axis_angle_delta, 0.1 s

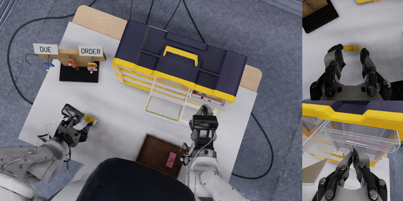R 409 -109 242, 92 30 -25, 31 -95 0, 0. L 231 260 104, 69 -12 -71, -17 -98 0, 38. Camera 204 -8 1376, 14 5 -99, 36 -93 0

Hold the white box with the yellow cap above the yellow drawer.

right position: 1.2 -0.3 -0.2; rotation: -0.30 -0.26 -0.92 0.6
left position: 0.3 0.1 -0.2; rotation: 0.11 -0.93 0.36 0.3; gripper: 3.9
